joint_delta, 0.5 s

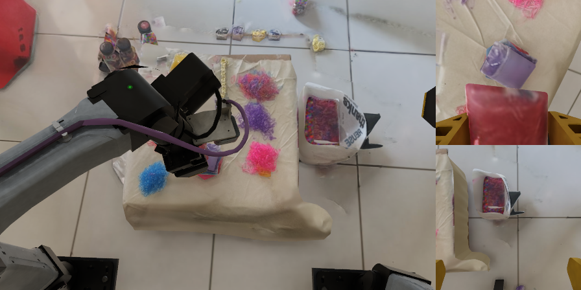R joints -13 78 97 -82 -5 -11, 278 -359 292, 45 -1 -89, -2 -100 0, 93. L joints -44 99 84 -64 6 26, 247 49 134, 6 -21 -98, -94 -33 1, 53. Camera 70 -11 716, 31 2 -95, 4 -100 -1

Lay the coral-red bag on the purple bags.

L480487477521494489497
